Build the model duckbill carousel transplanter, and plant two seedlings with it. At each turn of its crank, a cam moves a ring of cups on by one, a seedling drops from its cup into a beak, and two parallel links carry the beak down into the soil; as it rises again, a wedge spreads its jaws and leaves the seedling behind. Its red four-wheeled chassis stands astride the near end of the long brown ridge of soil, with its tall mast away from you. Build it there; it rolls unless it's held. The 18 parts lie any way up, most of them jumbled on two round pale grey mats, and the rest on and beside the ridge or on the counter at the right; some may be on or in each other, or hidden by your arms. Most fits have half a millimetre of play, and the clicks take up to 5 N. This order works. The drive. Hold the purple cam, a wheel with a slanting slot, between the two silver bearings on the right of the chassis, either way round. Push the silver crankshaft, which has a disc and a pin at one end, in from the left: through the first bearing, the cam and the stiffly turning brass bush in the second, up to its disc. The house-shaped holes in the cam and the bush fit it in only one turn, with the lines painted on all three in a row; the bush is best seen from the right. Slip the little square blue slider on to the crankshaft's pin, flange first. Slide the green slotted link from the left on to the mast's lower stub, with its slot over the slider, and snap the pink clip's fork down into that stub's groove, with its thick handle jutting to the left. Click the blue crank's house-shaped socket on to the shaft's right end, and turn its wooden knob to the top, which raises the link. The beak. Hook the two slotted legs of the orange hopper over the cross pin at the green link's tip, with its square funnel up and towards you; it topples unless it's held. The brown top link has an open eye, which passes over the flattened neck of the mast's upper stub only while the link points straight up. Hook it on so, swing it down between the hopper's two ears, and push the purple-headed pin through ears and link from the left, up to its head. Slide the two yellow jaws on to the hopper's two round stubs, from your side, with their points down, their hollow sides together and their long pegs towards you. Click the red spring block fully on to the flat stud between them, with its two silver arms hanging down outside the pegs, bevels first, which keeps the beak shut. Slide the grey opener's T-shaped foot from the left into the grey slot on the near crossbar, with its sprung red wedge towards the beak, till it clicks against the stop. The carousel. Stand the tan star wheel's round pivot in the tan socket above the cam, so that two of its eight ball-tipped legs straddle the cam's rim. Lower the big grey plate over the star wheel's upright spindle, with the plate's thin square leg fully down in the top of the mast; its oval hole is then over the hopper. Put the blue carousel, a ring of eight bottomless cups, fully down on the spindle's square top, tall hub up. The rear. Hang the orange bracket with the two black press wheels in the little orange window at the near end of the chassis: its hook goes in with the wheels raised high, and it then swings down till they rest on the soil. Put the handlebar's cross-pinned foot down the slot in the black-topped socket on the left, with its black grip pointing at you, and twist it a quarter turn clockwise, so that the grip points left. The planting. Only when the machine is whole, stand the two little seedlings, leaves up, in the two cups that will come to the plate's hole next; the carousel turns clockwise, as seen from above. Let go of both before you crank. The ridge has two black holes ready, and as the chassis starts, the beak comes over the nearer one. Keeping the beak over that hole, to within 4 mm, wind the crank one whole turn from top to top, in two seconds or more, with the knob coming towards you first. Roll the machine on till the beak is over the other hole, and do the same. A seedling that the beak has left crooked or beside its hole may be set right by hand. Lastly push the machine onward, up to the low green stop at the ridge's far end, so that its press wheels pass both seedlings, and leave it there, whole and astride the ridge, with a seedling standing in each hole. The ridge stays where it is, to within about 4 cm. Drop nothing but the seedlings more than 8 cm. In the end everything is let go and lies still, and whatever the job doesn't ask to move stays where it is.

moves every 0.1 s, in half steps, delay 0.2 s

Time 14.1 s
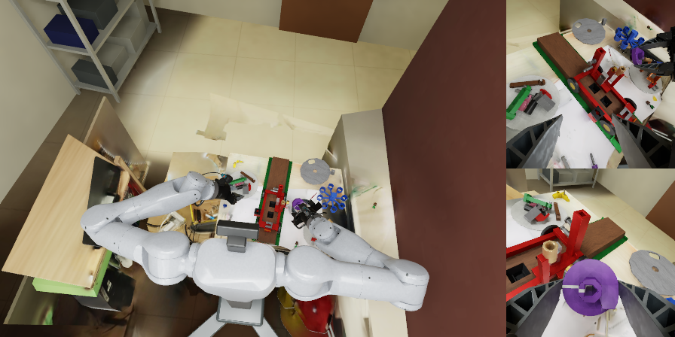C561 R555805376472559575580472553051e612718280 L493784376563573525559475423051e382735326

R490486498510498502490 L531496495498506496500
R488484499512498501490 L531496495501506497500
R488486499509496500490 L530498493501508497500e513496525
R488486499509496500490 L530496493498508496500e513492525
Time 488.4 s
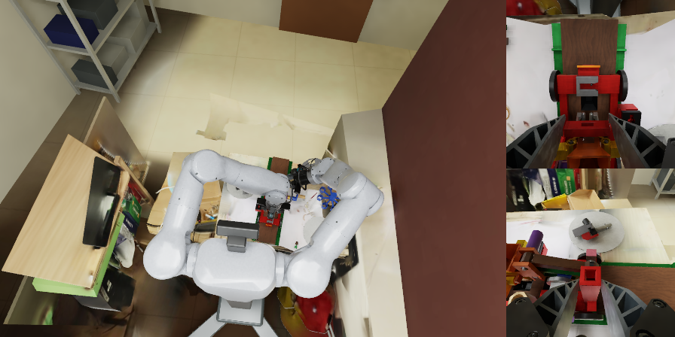C561 R539806401431571513518500598020e585701342 L527812368501600501402501519045e463703364

hold
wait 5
L499500498506498499490
L499498498513498499490
L498500495509500500490
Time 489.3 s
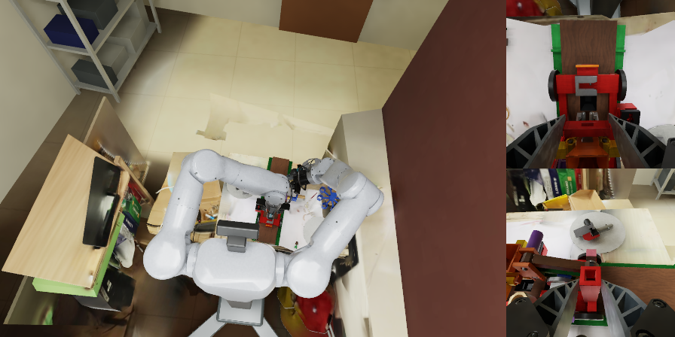C561 R539806401431571513518500598020e585701342 L527812369502600502402501518045e463702364

L498500496
L499502503
L500502504
L501502508
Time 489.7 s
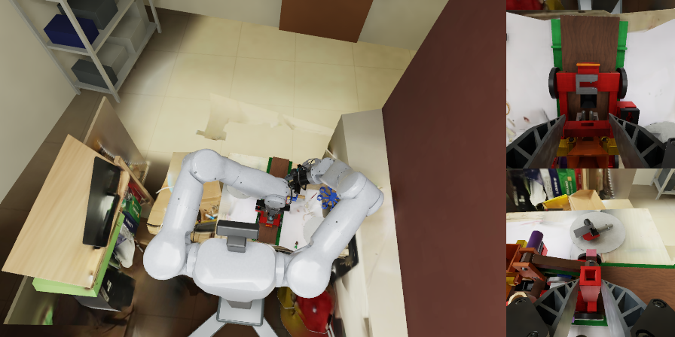C561 R539806401431571513518500598020e585701342 L527811368502600507402501518045e463701364

L500502509
L500502509
L500502509
L500502511
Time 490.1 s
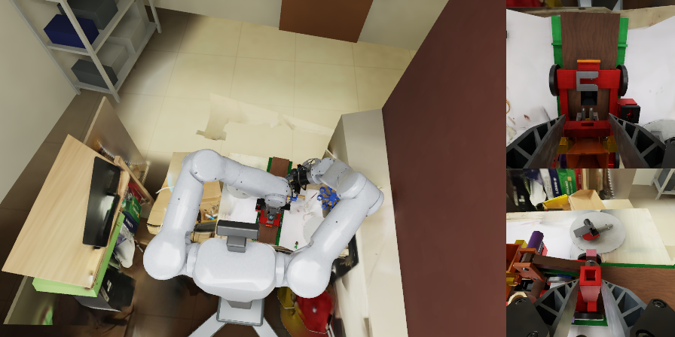C561 R539806401431571513518500598020e585701342 L527811369502600507402501518045e463701364

L500502509
L499502507
L499504507
L499504507
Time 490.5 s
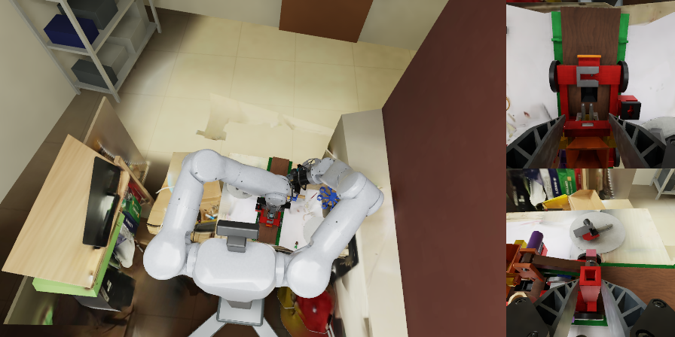C561 R539806401431571513518500598020e585701342 L528811371502600507402501518045e464701364

L499502507
L499500507
L499500507
L499500507
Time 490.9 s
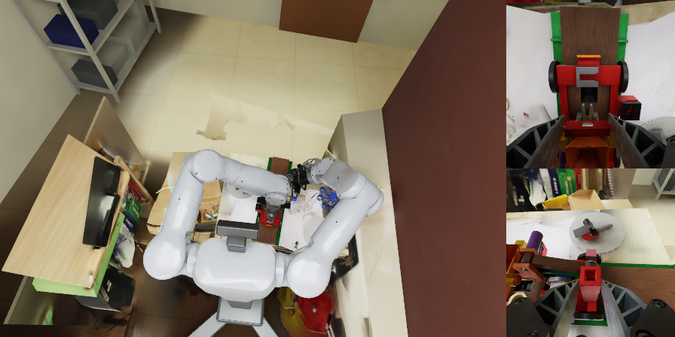C561 R539806401431571513518500598020e585701342 L528811371502600507402501518045e464702364

L499500507
L500502504
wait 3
R501500497500500500514 L499500503500500500514
R501500497500500500513 L499500503500500500513
R501500497500500500508 L499500503500500500511
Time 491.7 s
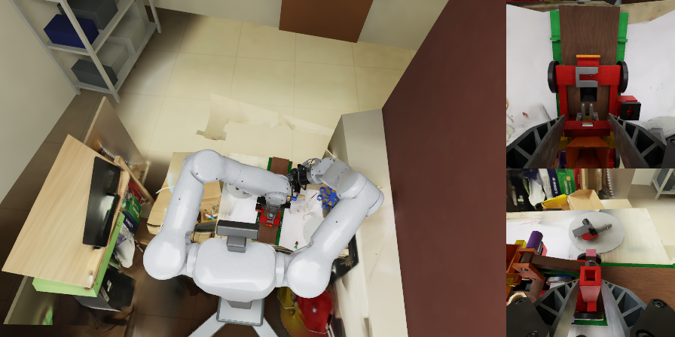C561 R539806401431571513519500598022e585701342 L528812371502600507402500518045e464702364

hold
hold
hold
hold
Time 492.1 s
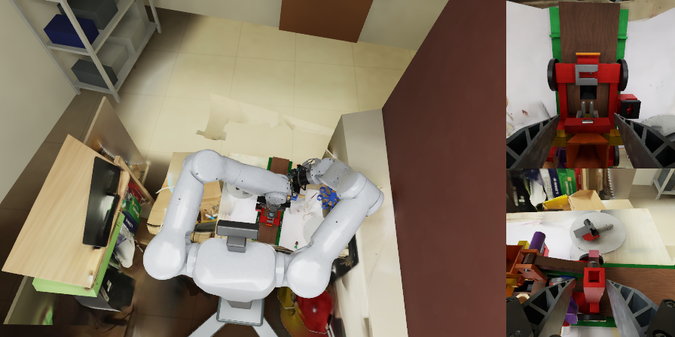C561 R538806401431571513518500598032e585701342 L528812372502600507402500518057e464701364

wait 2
R513500499 L499492498
R523500498 L500482496
R531500497 L501476497
R531502497 L504476498
R530498493 L502480499
R528494490 L502482499
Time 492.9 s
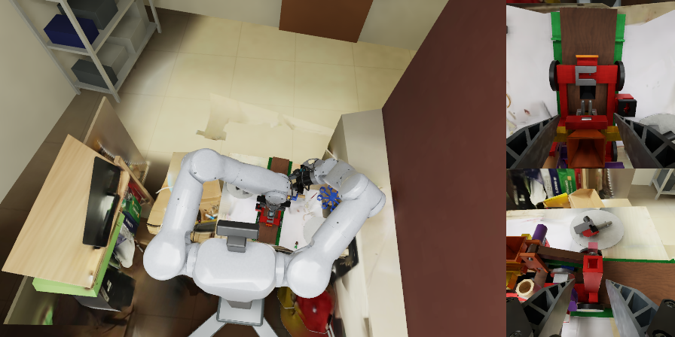C561 R543805400431571513518499598032e586702341 L527809372502600507402500518057e463700364

R526490490 L502484499
R526488490500502500500 L502484499
R526488490 L502484499
R526488489 L502484499
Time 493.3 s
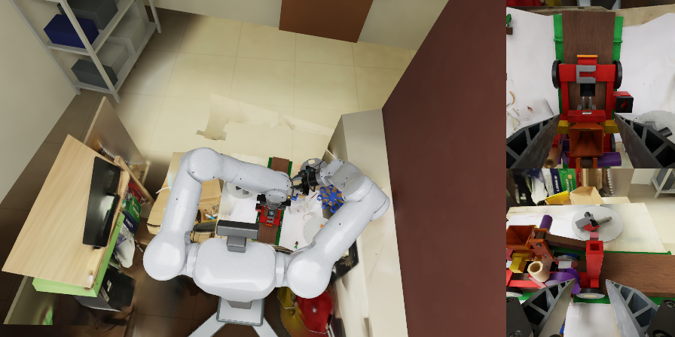C561 R548804398431571514519500598032e589701338 L527806371502600507402500518057e462698364

R518492492 L502486499
R517496488501502502500 L501484497
R519498483 L501480497
R522500481501504502500 L504476498
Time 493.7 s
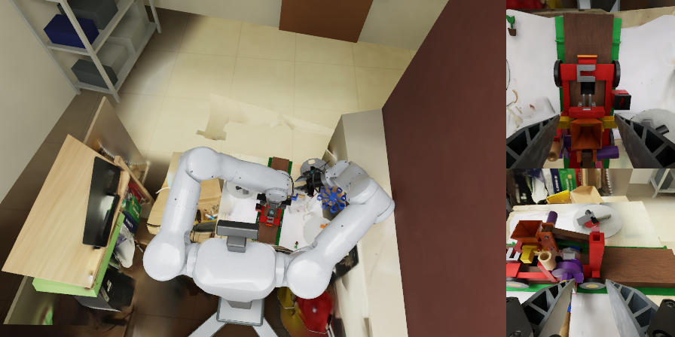C561 R553802396431571514519499598032e591700336 L527803371502600507402500518057e461696363

R522500481 L504476498
R521500479498504501500 L502476499
R522498481 L502478499
R522498481501504502500 L502476499
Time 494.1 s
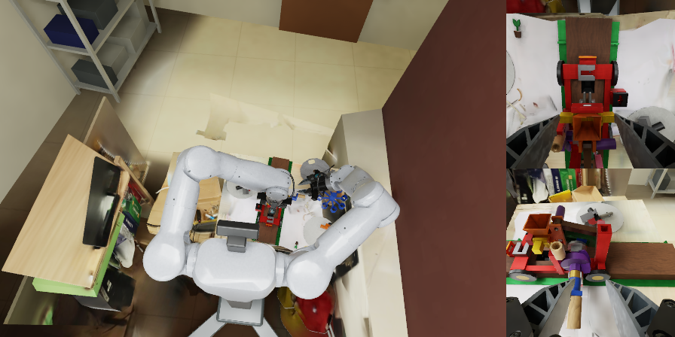C561 R557802392430570516521499598032e594699332 L527799371502600507402500518057e461694363

R517498484 L501482497
R517502484 L502484499499496498475
R519504485501502502500 L500486500498494496475
R522506481 L501484502500492496486
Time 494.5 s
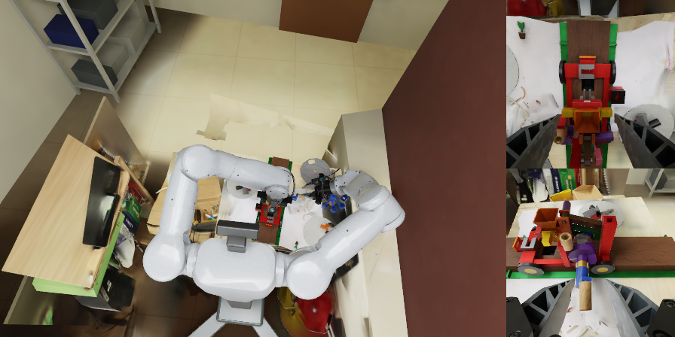C561 R561802389430569517523499597032e596698329 L527795371502600507402501517052e459692362

R523506479500504500500 L500484500498492496500
R521504479 L502484499498494496500
R520504482501504502500 L501484502500492496500
R520504482 L500484500498492496500
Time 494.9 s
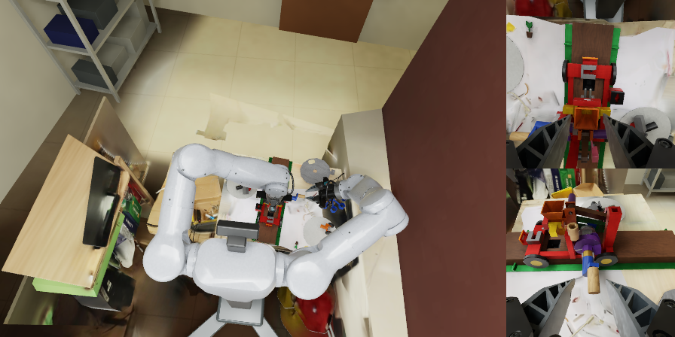C561 R565803385430569518525499597032e599699326 L527793371504600506401503512033e457691362

R517504484 L500486500498494496500
R518504486499504503500 L501488502500494496500
R519506483 L500490500498492496500
R524508480 L500490500498492495500
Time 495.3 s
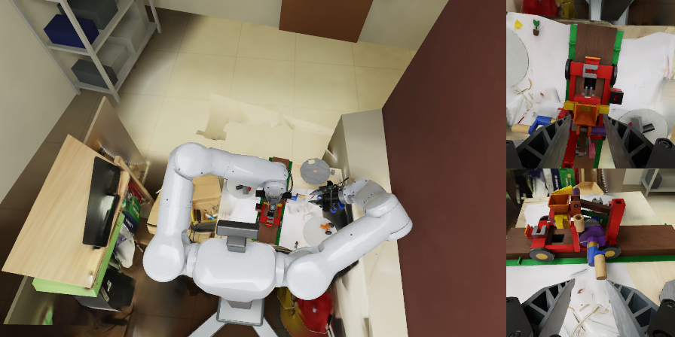C561 R569804381430568520526499596032e601699323 L526790371506600505400506507033e455690363

R524508480500502500500 L501490502498492495500
R524506480 L500490500498490496500
R522506481500504500500 L500490500500490496500
R522506481 L500490500499492494500
